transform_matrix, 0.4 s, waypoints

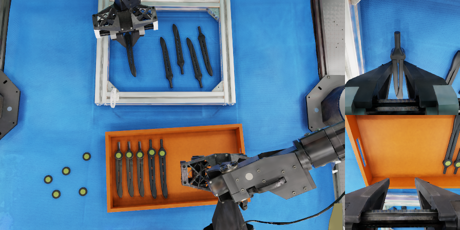R -143 -101 122, 12 -1 -99, -6 100 -2, 38. L 183 101 31, -17 0 -99, 19 -98 -3, 12. Camera -162 16 787, 19 -4 -98, 1 -100 4
right matrix: -0.991 -0.058 0.124 -0.143 -0.059 0.998 -0.011 -0.101 -0.123 -0.018 -0.992 0.122; gripper: 0.038
left matrix: 0.967 0.192 -0.166 0.183 0.194 -0.981 -0.005 0.101 -0.163 -0.028 -0.986 0.031; gripper: 0.012

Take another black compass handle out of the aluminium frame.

right matrix: -0.991 -0.058 0.124 -0.143 -0.059 0.998 -0.011 -0.101 -0.123 -0.019 -0.992 0.122
left matrix: 0.984 0.094 -0.150 0.156 0.092 -0.996 -0.017 0.084 -0.151 0.003 -0.989 0.101; gripper: 0.000
